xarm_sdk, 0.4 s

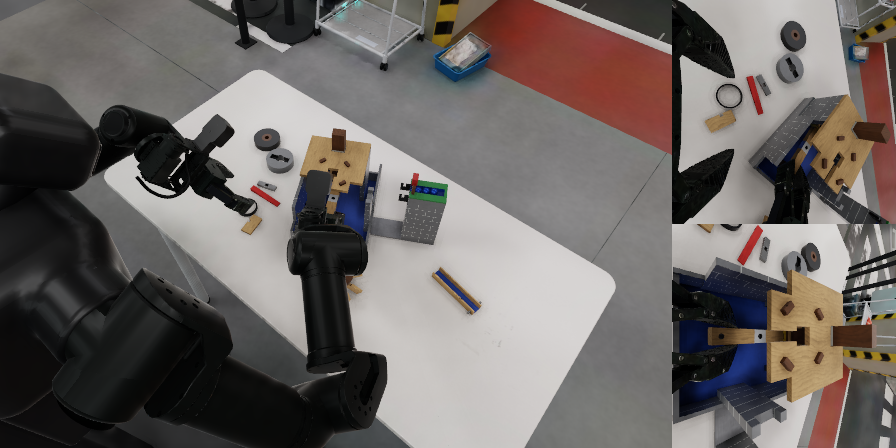R 504 -40 45, 64 35 -68, 49 -87 0, 24. L 396 118 104, 55 -15 -82, -25 -97 0, 95. Camera 17 -490 976, 42 37 -83, 65 -76 -1
right.set_servo_cartesian([504.3, -40.1, 45.2, -179.9, -46.8, 29.0])
right.set_gripper_position(215)
left.set_servo_cartesian([396.3, 118.1, 103.6, 179.9, -34.9, -14.6])
left.set_gripper_position(850)

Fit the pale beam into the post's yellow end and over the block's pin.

right.set_servo_cartesian([504.9, -39.6, 45.0, -180.4, -47.4, 29.4])
right.set_gripper_position(0)
left.set_servo_cartesian([396.3, 118.3, 103.5, 179.8, -34.9, -14.6])
